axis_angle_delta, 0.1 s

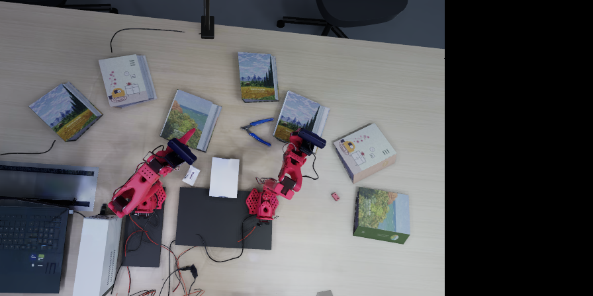R 236 -312 55, 68 -36 -64, -73 -31 -61, 5. L 150 69 114, 52 -40 -75, -65 39 -66, 69. Camera -3 -5 945, 17 -4 -98, 6 -100 5

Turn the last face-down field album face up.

right position: 6.5 2.1 0.9; rotation: 0.93 -0.35 -0.09 9.7; gripper: 0.4
left position: 0.0 0.0 0.0; gripper: 6.9
